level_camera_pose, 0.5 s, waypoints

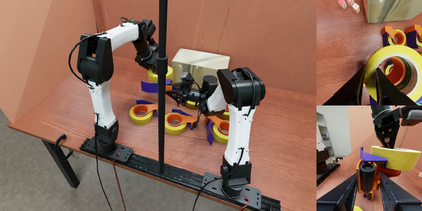R 53 556 723, -93 2 36, 36 -6 93, 41. L -30 512 832, 27 92 28, 85 -10 -51, 22. Camera 733, 0 67 74, 100 0 0
R513639431407502536536494593041 L493628458527592528585490449022

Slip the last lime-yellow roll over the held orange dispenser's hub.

R513639431407503536536494593000 L493629458527592527585490449036
